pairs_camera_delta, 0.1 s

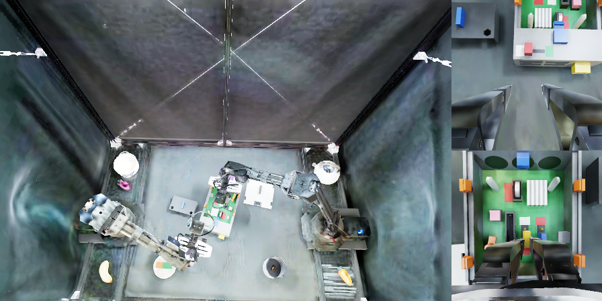R -14 219 1237, -13 68 73, -96 -27 9, 6. L -119 370 1094, 11 -7 99, 97 24 -10, 34. Camera 1251, 2 -45 -89

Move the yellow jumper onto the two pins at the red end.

R: position x=-1 y=+2 z=-2 rotation rx=-0.3 ry=-0.2 rz=-0.3 grip=-6 | L: position x=+0 y=+0 z=+0 rotation rx=+0.0 ry=+0.1 rz=-0.1 grip=-1
